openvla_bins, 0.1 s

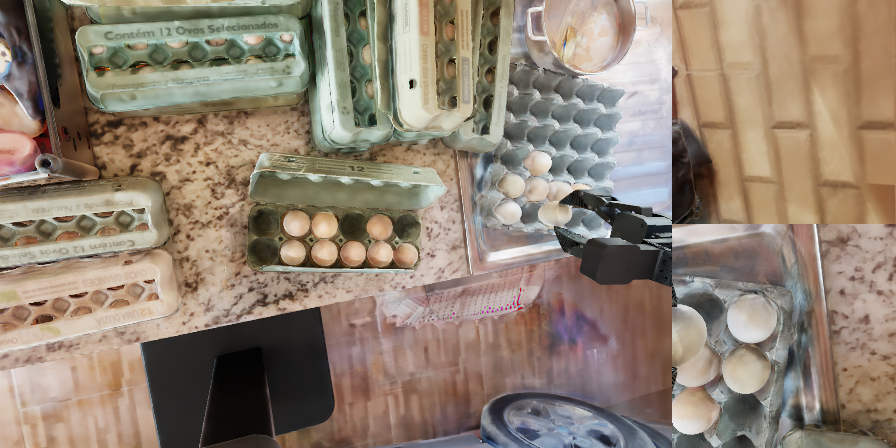R 370 -13 662, -22 -28 94, 4 -96 -28, 39. L -513 -131 294, 10 -96 24, 96 16 24, 95. Camera 694, 23 4 -97

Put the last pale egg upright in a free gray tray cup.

128 128 128 127 127 128 86 128 128 128 128 128 128 255
